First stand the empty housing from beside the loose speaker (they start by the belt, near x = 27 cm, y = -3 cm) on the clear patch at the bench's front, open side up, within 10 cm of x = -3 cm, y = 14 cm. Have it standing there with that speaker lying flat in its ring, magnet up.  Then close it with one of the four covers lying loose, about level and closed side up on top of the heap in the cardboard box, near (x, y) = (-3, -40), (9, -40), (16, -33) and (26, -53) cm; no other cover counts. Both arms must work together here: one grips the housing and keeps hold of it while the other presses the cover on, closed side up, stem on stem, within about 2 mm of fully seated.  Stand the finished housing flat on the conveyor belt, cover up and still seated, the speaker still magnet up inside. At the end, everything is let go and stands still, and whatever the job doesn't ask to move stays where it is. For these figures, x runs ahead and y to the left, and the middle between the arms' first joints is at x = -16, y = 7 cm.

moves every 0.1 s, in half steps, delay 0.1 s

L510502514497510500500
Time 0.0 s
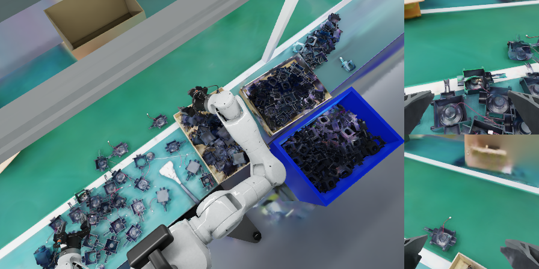C573 R482747368428559537547501588079e569736284 L360779239467557575591499541079e444767149

L520506527494520501500
L530510541493532500500
L534512549492536501500
L535510551492538501500
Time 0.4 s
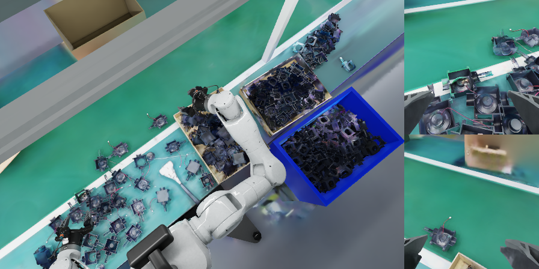C573 R482747368428559537547501588079e569736284 L366781246481560577597502522079e435765146

L538512551492540501500
L535512551492538501500
L538512551490538503500
L539510552490540503500
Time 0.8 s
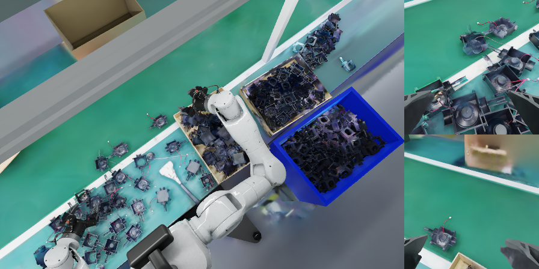C573 R482747368428559537547501588079e569736284 L372783255499565576600503498079e421763147

L538510551490540503500
L535510551490538503500
L535512551490538503500
L536512553492538504500
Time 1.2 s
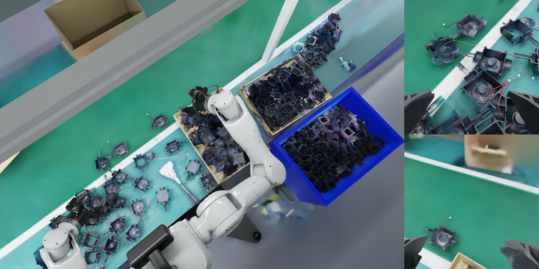C573 R482747368428559537547501588079e569736284 L380785265519570569595504470079e405759153

L535510551491538506500
L535510551491538506500
L534510553491538506500
L536510553492538504500
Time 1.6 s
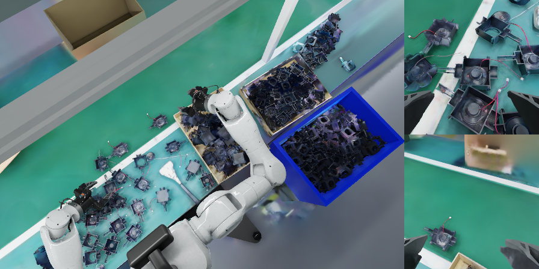C573 R482747368428559537547501588079e569736284 L389788276535575556582504442079e392755167

L536508553494540505500e452468579
L535508554493538507500e455462581
L530512551491538509500
L536510553493538507500
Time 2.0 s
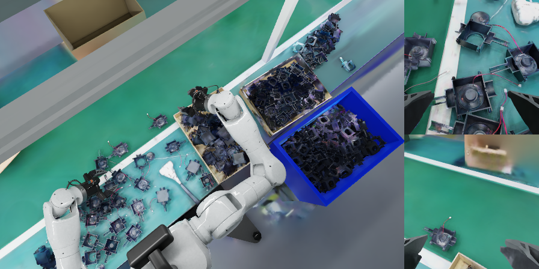C573 R482747368428559537547501588079e569736284 L395790285545579542565504424079e385750182

L535510551493538507500
L535510551493538507500e486456596
L531508549494534508500e489450588
L513506531495522507500
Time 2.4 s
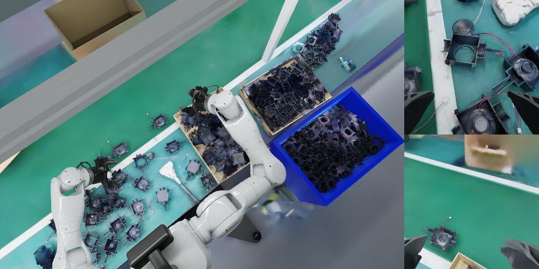C573 R482747368428559537547501588079e569736284 L403792295550582526542503409079e383745200

L516506523497518505500
L516508523497518505500
L519504525497518505500e500462549
L511502520498514503500e494458540
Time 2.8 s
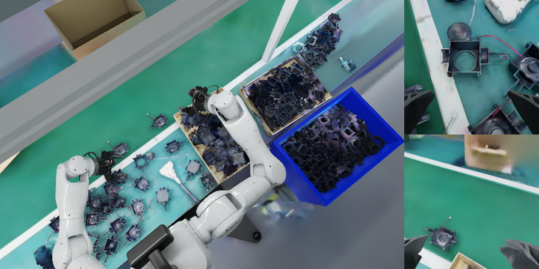C573 R482747368428559537547501588079e569736284 L407793301551585516528502404079e384740211

L501504513497510505500
L505504511498508503500
L508502510499508502500
L506502509499506502500e496472519
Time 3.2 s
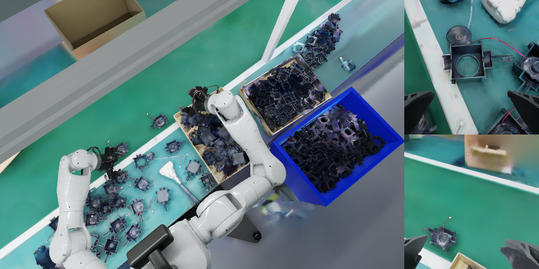C573 R482747368428559537547501588079e569736284 L408794304550586511520501402079e384734218

L504502508499506502500e495466518
L497504505498506506500
L503504507498506503500
L505502506
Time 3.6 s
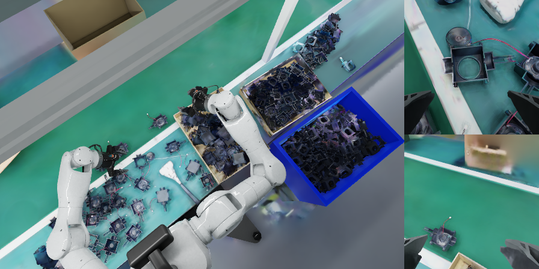C573 R482747368428559537547501588079e569736284 L410794305550586508516500401079e384730221

L502502504e499482509
Le495484504
L493502500
L496500499
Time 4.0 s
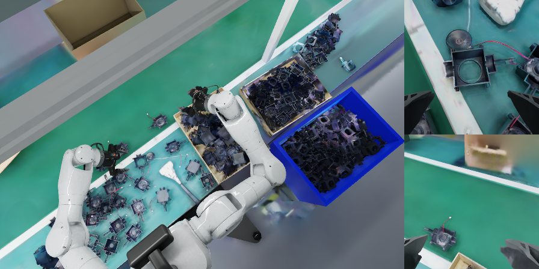C573 R482747368428559537547501588079e569736284 L410794306550586508515500401079e384729222

hold
hold
hold
L504514498500494500490
L510528497500486500490
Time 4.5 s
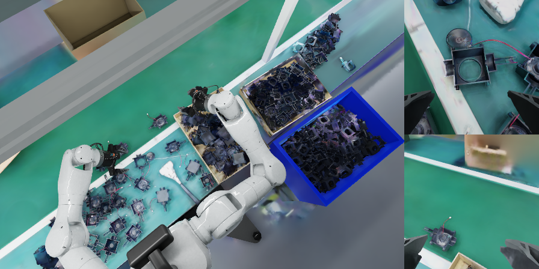C573 R482747368428559537547501588079e569736284 L410795306549587509517500402075e384730221

L518544495500482500494
L521546498500482500500
L515530496498490499500e497506490
L514526498e500498503
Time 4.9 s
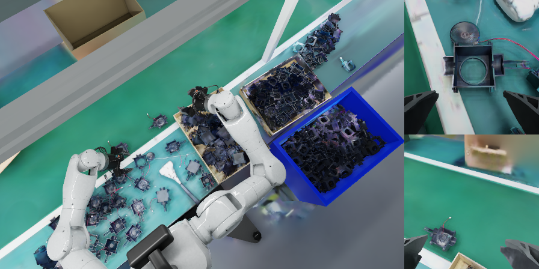C573 R482747368428559537547501588079e569736284 L413802306548587514528500404069e384733218

L510526502
L512520501
L512518501
L510518502
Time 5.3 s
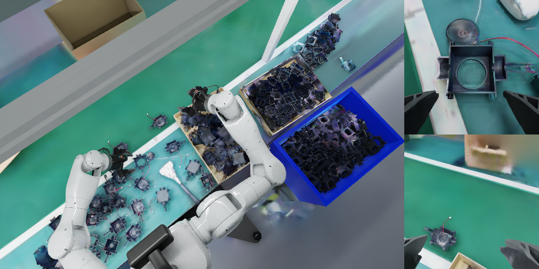C573 R482747368428559537547501588079e569736284 L415806306548587515529500404069e384733219

L512518501
L509514501
L507512500
L507510500
